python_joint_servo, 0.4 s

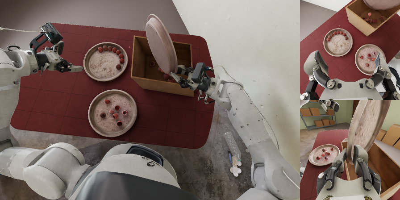R joints -3 -59 -8 -74 -14 -47 -14, 489 72 287, -2 100 1, 100 2 8, 15. L joints 129 -30 -162 -117 -8 -20 -77, 355 446 329, 73 -32 -61, -39 -92 1, 126. Camera 151 17 899, 29 14 -95, 44 -90 0
right.servo_j([-0.047, -1.022, -0.146, -1.285, -0.250, -0.826, -0.238])
right.gripper.move(0.015)
left.servo_j([2.245, -0.520, -2.827, -2.034, -0.147, -0.351, -1.339])
left.gripper.move(0.126)

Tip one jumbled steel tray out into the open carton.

right.servo_j([-0.051, -0.992, -0.199, -1.324, -0.144, -0.780, -0.278])
right.gripper.move(0.000)
